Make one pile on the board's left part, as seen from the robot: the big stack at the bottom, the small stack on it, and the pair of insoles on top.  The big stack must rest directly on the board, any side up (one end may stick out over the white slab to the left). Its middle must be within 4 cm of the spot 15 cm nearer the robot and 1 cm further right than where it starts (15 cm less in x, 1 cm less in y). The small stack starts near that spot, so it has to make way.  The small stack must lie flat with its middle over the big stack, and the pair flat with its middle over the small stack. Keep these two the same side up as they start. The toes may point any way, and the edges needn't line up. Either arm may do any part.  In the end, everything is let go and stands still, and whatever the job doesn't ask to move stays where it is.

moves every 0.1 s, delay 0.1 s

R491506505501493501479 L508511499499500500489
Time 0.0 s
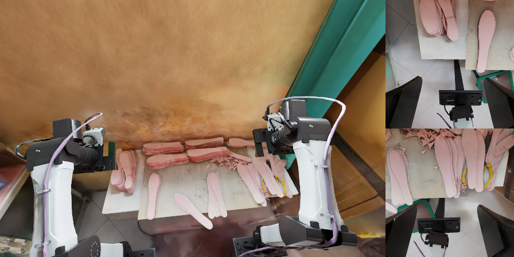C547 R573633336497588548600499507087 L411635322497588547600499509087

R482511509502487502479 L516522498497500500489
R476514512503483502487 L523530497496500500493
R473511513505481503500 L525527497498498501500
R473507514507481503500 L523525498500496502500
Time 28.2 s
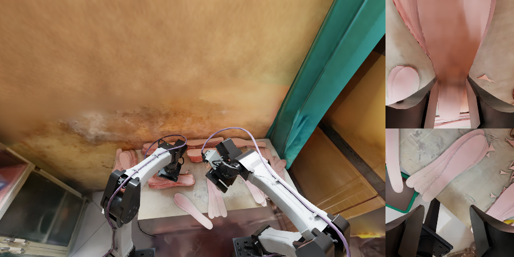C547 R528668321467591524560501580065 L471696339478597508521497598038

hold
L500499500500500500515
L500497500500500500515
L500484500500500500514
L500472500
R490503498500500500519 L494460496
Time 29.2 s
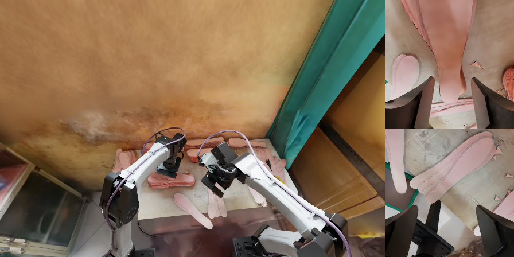C547 R523670318467591523558500582084 L470683341479597510523494597059

R456514498502505504500 L451476473498511501511
R466511500501505503500 L461487475496510502500
R467512501502506504500 L465492478497511502500
R464512500502506504500 L465495479497512502500
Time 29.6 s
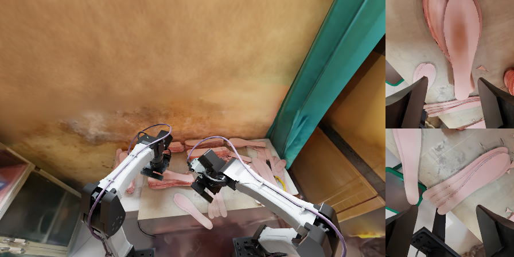C547 R513674316466591524558500581084 L458676336480597512529495596070

R457516497502504503500 L457495476498513501500
R465513499501504503500 L467492485500511500500
R467514500502505504500 L469491486501512499500
R465516500503505504500 L469493486501514499500
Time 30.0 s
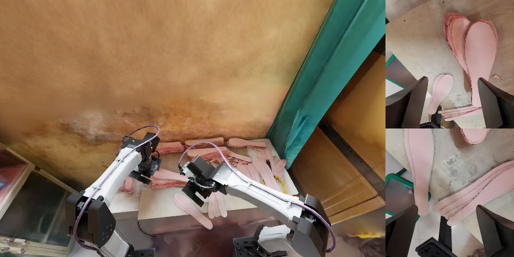C547 R504678314465590525559500581084 L446675331479597511536497593070

R459521497503504504500 L462495481500514499500
R467518498502504503500 L471494486501511499500
R470521500502505504500 L473493486501513498500
R471523501502505505500 L472495486501514498500
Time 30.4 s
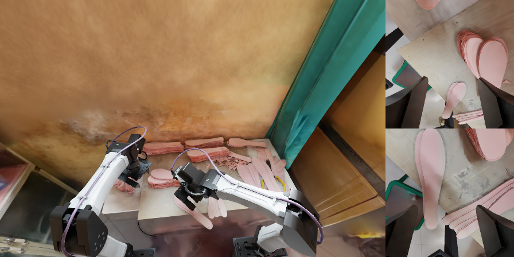C547 R496684312465590527559499581084 L435673327479597513544498590070

R469527498502504505500 L469496483500514497500
R472524498502503504500 L473495486501512498500
R477519501502503504500 L481495488501512498500
R481515503502503504500 L486497490501511498500
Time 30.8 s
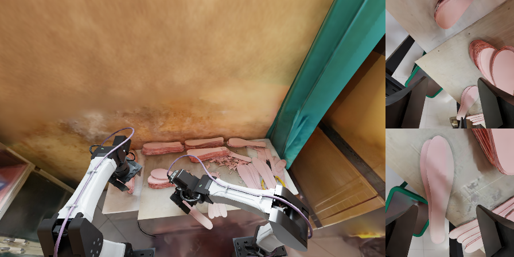C547 R490691311464589527560499580084 L424672323480597513551499586070

R486514502502503504500 L487498490501510497500
R488514500501503503500 L489498491502508497500
R488512500501502503500 L492498493502508497500
R488511500501502502500 L494498494502507498500
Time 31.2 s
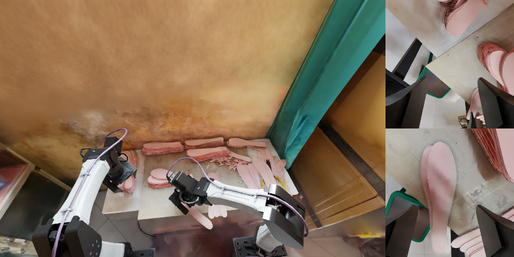C547 R489695311463588529561499580084 L419672321481597513555499583070

R489510500 L495498495502506498500
R490511499 L495498495502505498500
R491511499 L495498494503505498500
R492510499 L496498495503505498500
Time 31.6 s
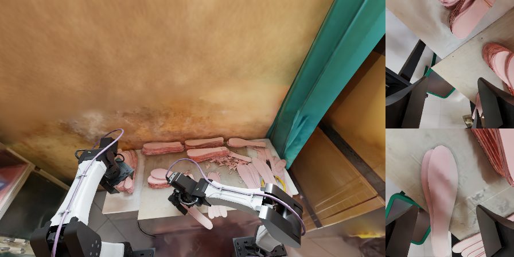C547 R488697311463588529561499580084 L416671320482597513558500581070

R492508499 L499499496503504498500
R492506499 L502499498503503498500
R492506499 L503500498502502498500
R493506498 L503500498502502498500
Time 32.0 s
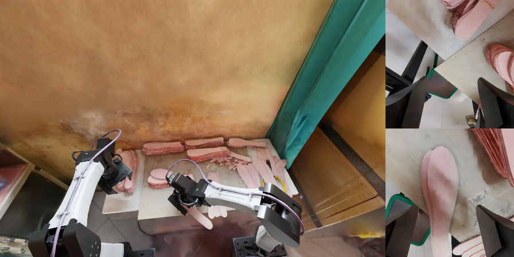C547 R488697312462588530561499579084 L415671319482597514559500580070

R493506498 L503499498502502498500
R493506498 L503499498502502498500
R493506498 L503499498502502497500
R493506498 L503499499503502498500
R494506498 L503499499503502498500
R495504499 L503499499503501498500
R497502500 L503500498502501498500
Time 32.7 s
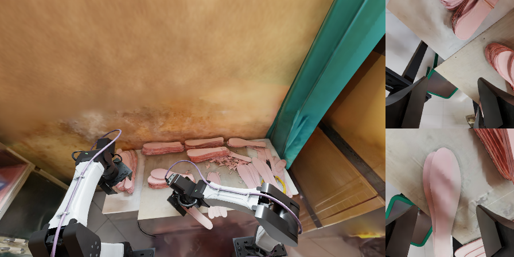C547 R487698311463588529561499579084 L415671319482597514560500580070

R497500501 L503500498502501498500
R498501501 L503499498502501498500
R498501501 L503499498502501498500
R498501500 L503499498502501498500
R498501500 L503499499503501498500
R498501500 L503500499503501498500
L502500499502501498500
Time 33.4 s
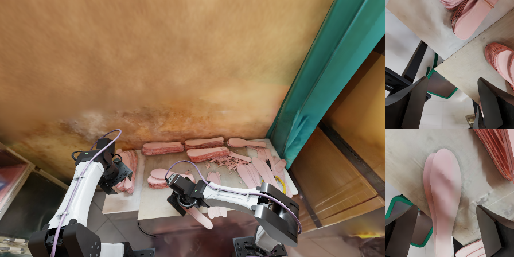C547 R487698311462588530561500579084 L416671319483597514560499580070

R498501500 L502500499
hold
hold
hold
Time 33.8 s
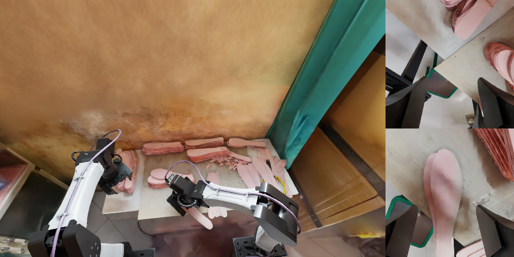C547 R486699311463588530562500579084 L416671319483597514560499580070

hold
hold
hold
hold
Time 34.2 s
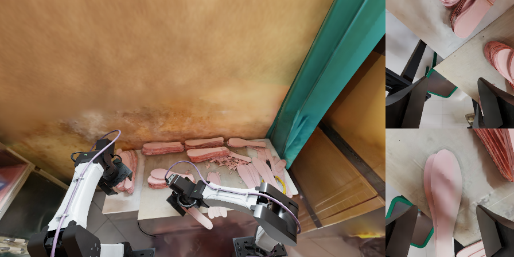C547 R486699311462588530562500579084 L416671319484598515560497580070

hold
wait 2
R498502500
R497504500
R496506500
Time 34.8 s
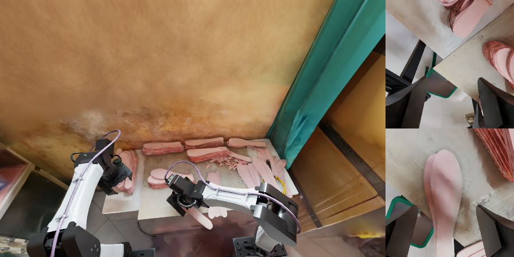C547 R486699311463588530562500579084 L416671319484597516561497579070

R495506500
R495506500
R495506500
R497506501
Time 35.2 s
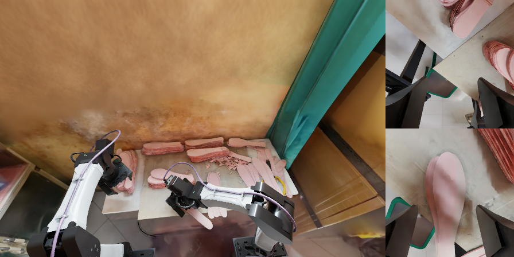C547 R485702311463588530562499579084 L416671319484597516561497579070

R498507501
R499508501
R501510500
R502511500
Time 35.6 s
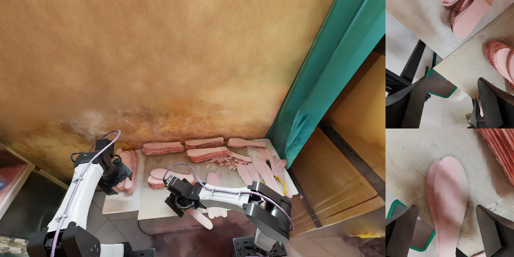C547 R484703311462588530562500579084 L416671319484597516561497579070

R502510500
R501510500
R501510500
R501510500
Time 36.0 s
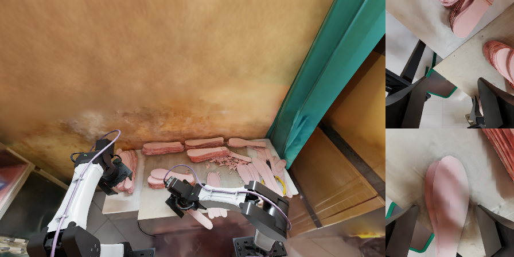C547 R483705311462587530562500579084 L416671319484597516561497579070

R500500500500500500500
R500500500500500500500
hold
hold
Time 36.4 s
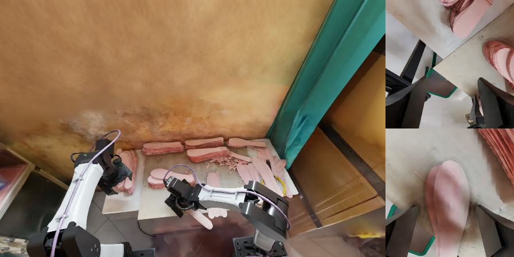C547 R483705312461587531562500579084 L416671319484597516561497579070

R501500499500500500460
R501500499500500500460
R501501499500500499460
R501501499499500499460
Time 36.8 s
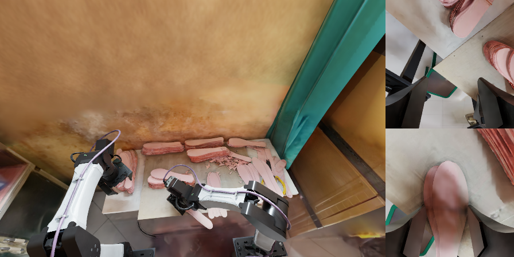C547 R483705311461586531562500579057 L416671319484597516561497579070

R501501500500500500460
R501500500499500500460
R501485500 L494499497
R501470500 L489498494
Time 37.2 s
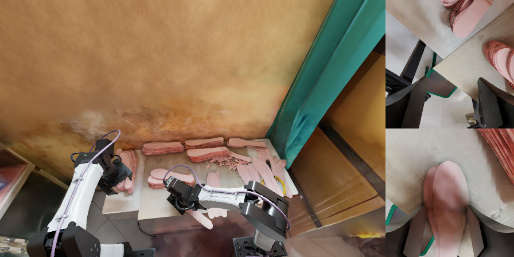C547 R483705311461586531562500579057 L416671319484597516560497580070

R501461500 L487497492
R499449502 L484496490
R499442502 L482496488
R500439502 L479496487500503499500
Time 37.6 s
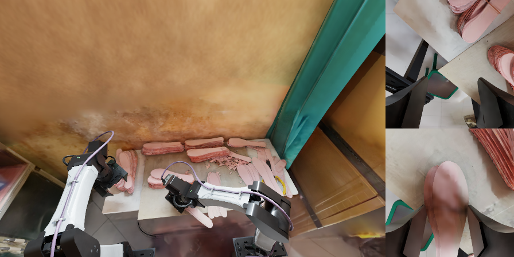C547 R481696312461587531562500579057 L410670316483597516558497581070

R503452500 L486497490500504499500
R497462506499492499490 L488497491500504499500
R490468513499484498490 L489497491499505499500
R487473514499483499490 L490498492499504499500
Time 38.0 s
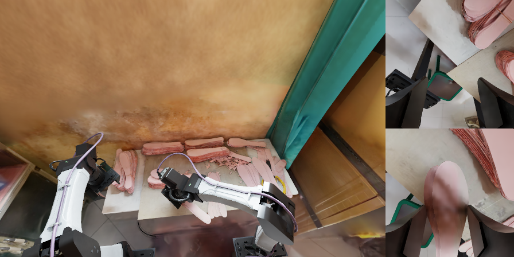C547 R478684314459586531559499581057 L403669313482597517558497581070

R483488519499480498490 L496498495499504499500
R483500519497477497490 L501498498500504498500
R483502517497478497490 L503498499500503498500
R479499520498477499490 L503498499
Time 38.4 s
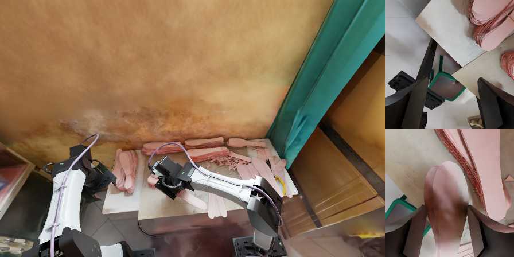C547 R470682322456586524545499589057 L401669312482597516559497580070

R476496520498475500490 L503498499
R477495518498477501490 L503498499
R480498519498477500490 L503498499
R484499515497477499490 L503498499
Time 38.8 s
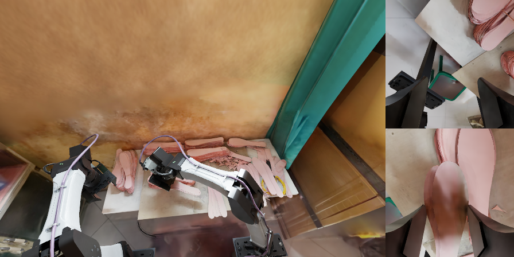C547 R461683329452586515528498596057 L402669312483597517560497580070

R483498515497478499490 L502498499
R490498509497482499490 L502498499
R495501505496484499490 L501498500
R498502503496486499490 L501498500
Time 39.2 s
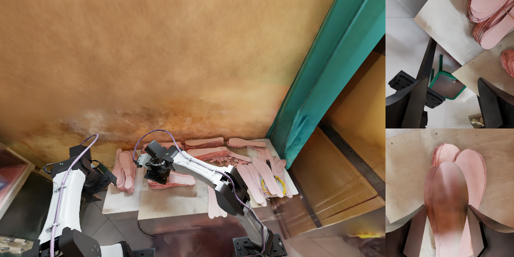C547 R455683335451587508512498599057 L402669311484597516560497580070

R497502505496487500490 L501498500
R498503505497489499490
R499502504497490500490
R499501503497491500490 L500498500
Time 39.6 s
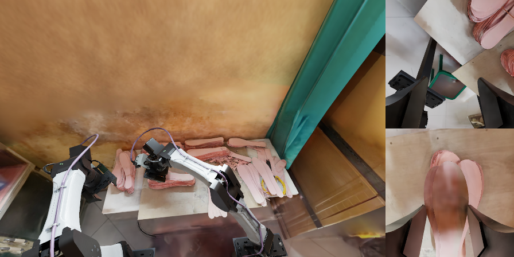C547 R452685337451587504504498600057 L402669311484597516560497580070

R500501502496491500490 L500498501
R499501504496491500490 L500498501
R502501502496493500490 L500498501
R504501500496494500490 L500498501
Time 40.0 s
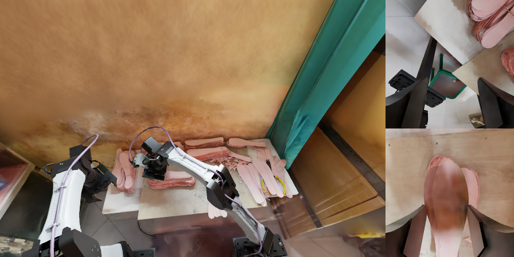C547 R449686339450587501498498600057 L402669311484597516560497580070

R506499497496495500490 L500498502
R505498498496496500490 L500498502
R504497499496497501490 L500498502
R504498499496497501490 L500498502
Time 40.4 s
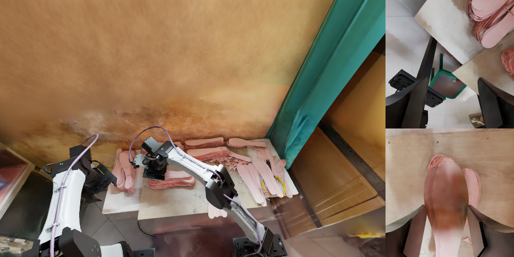C547 R450686338451587500497498600057 L402669311484597516560497580070

R504498499496497501490 L500498502
R504498499497497501490 L499498501
R504498499497497501490 L499498501
R504498500497497501490 L499498501
R505498499497497501490 L500498501
R505498499497497501490 L500498502
R504499499497497501490
R505499499497497501490
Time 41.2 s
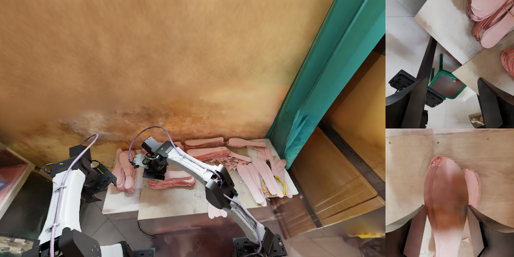C547 R450686338451587500497498600057 L402668311484597516560497580070

R504498499497497501490
R505499499497498501490
R505498499497498501490
R505499499496498501490
R504498500497498501490
R504498500497498501490
R504498500497498501490
R504498500497498501490
R504498500497498501490
R504498499497498501490
R503498499498498500490
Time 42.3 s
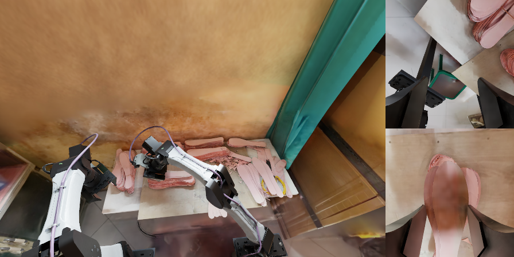C547 R451686339451587498496500600057 L402668311484597516560497580070

R501498498
R500498497
R499499498
R499499498
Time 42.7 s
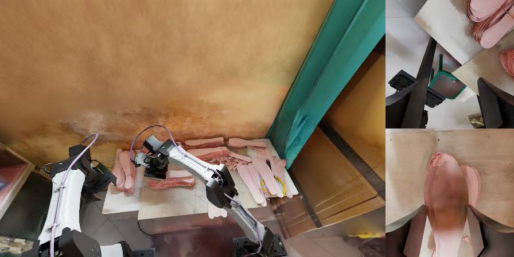C547 R451686339451587498496500600057 L402668311484597516560497580070

R499500498
R499500498
R499501498
R499501498
R499503497499498500490
R499506495498498499490
R499508495498498498490
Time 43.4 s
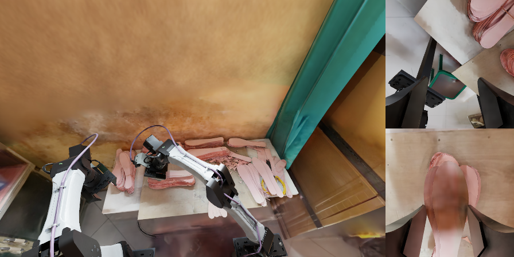C547 R451685339450587497495501600057 L402668311484597516560497580070

R500510496
R500511496
R499508496
R499510496
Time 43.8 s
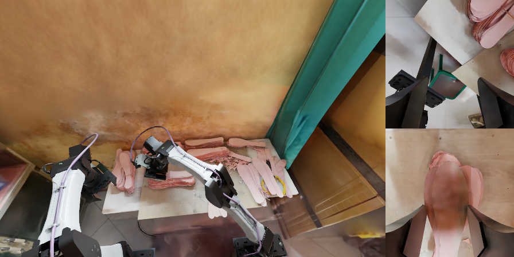C547 R451688338452588496495502600057 L402668311484597516560497580070

R498511497
R497511498
R496509499
R496509499
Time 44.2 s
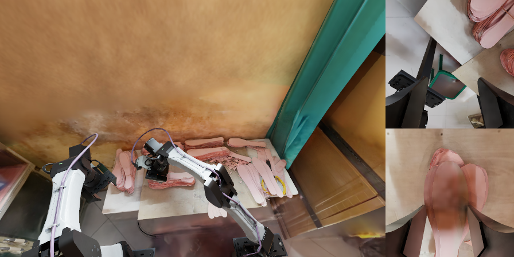C547 R452691338453588495495503600057 L402668311484597516560497580070

R496509498
R497509498
R500500500500500500490
R500500500
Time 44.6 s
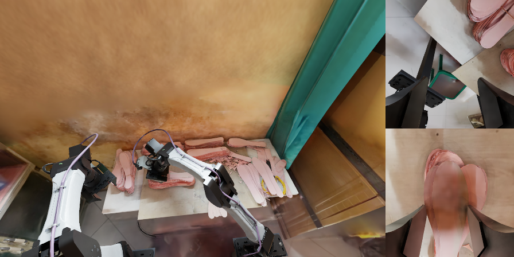C547 R452693339452588496495502600057 L402668311484597516560497580070

hold
R499501497
R499501497500499500515
R499499497500499500515
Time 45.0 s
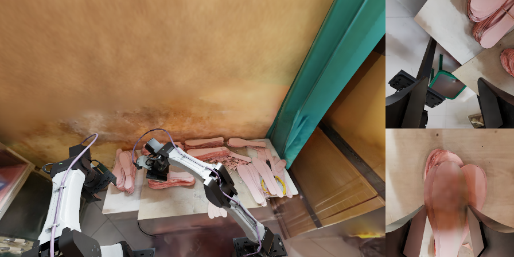C547 R452692339452588496495502600057 L402668311484597516560497580070

R500492497500499500514
R501484497
R507468497
R513455497
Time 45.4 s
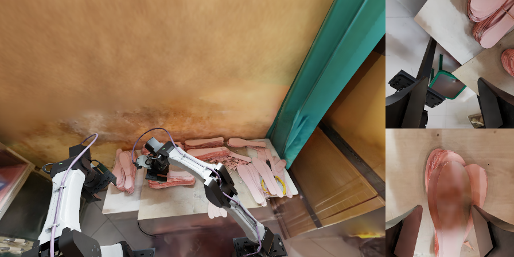C547 R452688339452587496494501600071 L402668311484597516560497580070

R527459496499504499511
R539465496498509498511
R545470495498512498506
R545465497501515501500
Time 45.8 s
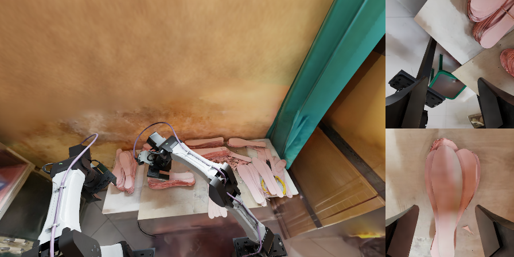C547 R461682339455589495499505600081 L402668311484597516560497580070

R543463500503518503500
R540467503505519503500
R537471506505519504500
R533475507505518503500
